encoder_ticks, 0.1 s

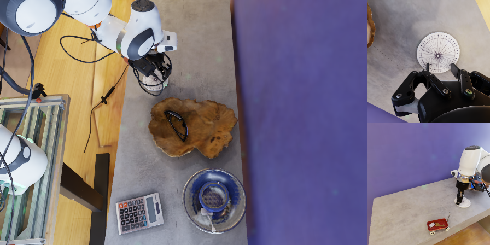R joints 36 36 4 -121 -14 161 10, 438 379 17, 6 2 -100, -67 74 -2, 61. Camera 492 -321 937, 3 45 -89, 100 -7 0
2454,2460,2092,673,1890,3876,2159,61

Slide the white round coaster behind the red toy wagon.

2431,2503,2120,741,1911,3838,2127,61
